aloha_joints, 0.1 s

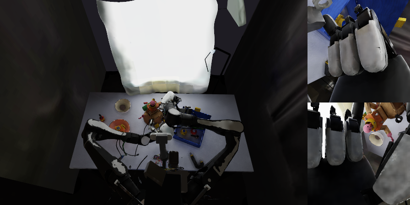R joints 18 -80 39 -49 -84 -34, 387 -90 303, -2 -20 -98, -95 -29 7, 64, tips 31 119 77, 34 29 83, 22 77 10, 38 76 -3, 52 74 -17. L joints 39 -75 41 137 28 -24, 347 -23 78, 8 -9 -99, 39 -91 11, 43, tips 32 -102 75, 33 -34 78, 21 -71 12, 36 -70 -1, 51 -70 -13. Camera -127 9 1200, 53 3 -85, 4 -100 -2
[0.676, -1.308, 0.710, 2.384, 0.493, -0.419, 0.45, 0.032, -0.102, 0.075, 0.033, -0.034, 0.078, 0.021, -0.071, 0.012, 0.036, -0.070, -0.001, 0.051, -0.070, -0.013, 0.316, -1.399, 0.676, -0.854, -1.472, -0.585, 0.68, 0.031, 0.119, 0.077, 0.034, 0.029, 0.083, 0.022, 0.077, 0.010, 0.038, 0.076, -0.003, 0.052, 0.074, -0.017]

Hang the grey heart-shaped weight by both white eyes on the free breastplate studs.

[0.686, -1.367, 0.689, 2.318, 0.659, -0.208, 0.00, 0.032, -0.102, 0.075, 0.033, -0.034, 0.078, 0.021, -0.071, 0.012, 0.036, -0.070, -0.001, 0.051, -0.070, -0.013, 0.316, -1.399, 0.676, -0.854, -1.472, -0.585, 0.75, 0.031, 0.118, 0.077, 0.034, 0.030, 0.083, 0.022, 0.077, 0.010, 0.038, 0.076, -0.003, 0.052, 0.074, -0.017]
